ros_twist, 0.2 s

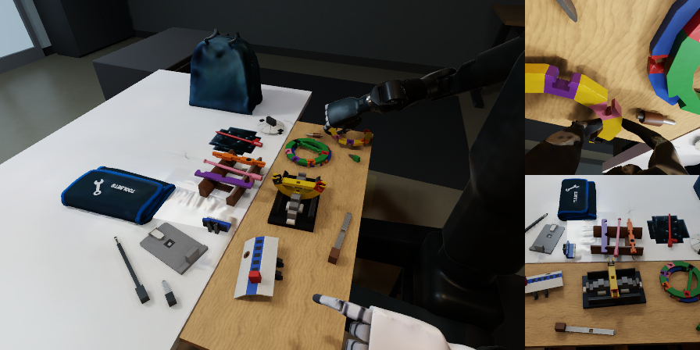R 409 -295 29, 25 -44 -87, 87 49 0, 18, tips 9 93 176, 9 132 187, -6 89 119, -24 94 123, -44 99 121. L 297 364 148, 79 -36 -49, 61 39 69, 63, tips -14 88 177, -13 171 180, 3 103 116, 23 104 115, 41 111 118. Camera 312 608 570, 28 -72 -63, -93 -36 0

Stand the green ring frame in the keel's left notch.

right_twist: {linear: {x: 0.003, y: -0.001, z: -0.006}, angular: {x: 0.00, y: -0.02, z: 0.00}}
right_gripper: {position: 0.000}
right_thumb: {thumb_x: 0.000, thumb_y: 0.000, thumb_z: 0.000}
right_index: {index_x: 0.000, index_y: 0.000, index_z: 0.000}
right_middle: {middle_x: 0.000, middle_y: 0.000, middle_z: 0.000}
right_ring: {ring_x: 0.000, ring_y: 0.000, ring_z: 0.000}
right_little: {little_x: 0.000, little_y: 0.000, little_z: 0.000}
left_twist: {linear: {x: 0.000, y: 0.000, z: 0.000}, angular: {x: 0.00, y: 0.00, z: 0.00}}
left_gripper: {position: 0.067}
left_thumb: {thumb_x: 0.000, thumb_y: 0.000, thumb_z: 0.000}
left_index: {index_x: 0.000, index_y: 0.000, index_z: 0.000}
left_middle: {middle_x: 0.000, middle_y: 0.000, middle_z: 0.000}
left_ring: {ring_x: 0.000, ring_y: 0.000, ring_z: 0.000}
left_little: {little_x: 0.000, little_y: 0.000, little_z: 0.000}
